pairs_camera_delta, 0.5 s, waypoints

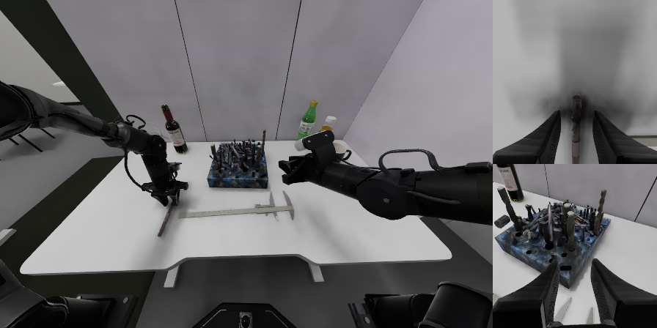R 119 -4 398, -45 -21 87, 87 -34 36, 32. L -270 135 496, 0 86 50, 100 -2 2, 32. Camera 456, 0 -73 -68

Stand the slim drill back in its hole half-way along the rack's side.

R: position x=+0 y=+0 z=+0 grip=+1 | L: position x=+1 y=+6 z=+1 rotation rx=+0.1 ry=+0.3 rz=+0.0 grip=+1
